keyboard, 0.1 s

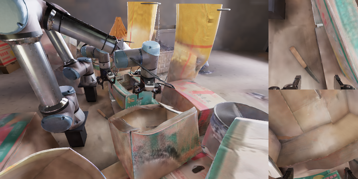R 67 442 619, -1 98 20, -100 -1 0, 88. L -209 532 881, 0 100 0, 99 0 12, 60. Camera 803, 0 53 85, 100 0 0

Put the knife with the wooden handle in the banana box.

L> x1
